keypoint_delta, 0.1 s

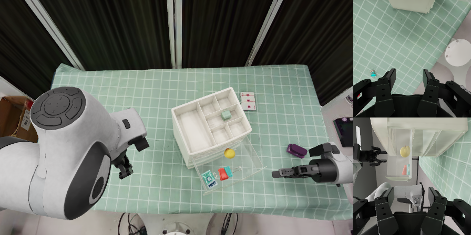R 324 734 109, -100 6 -5, 6 100 4, 58. L -151 582 128, 2 100 1, 47 0 -88, 46. Camera 875, -1 92 39, 100 2 0

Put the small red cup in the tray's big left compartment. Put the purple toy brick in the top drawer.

R518484518496531479513528494 L537506498505500509493500491
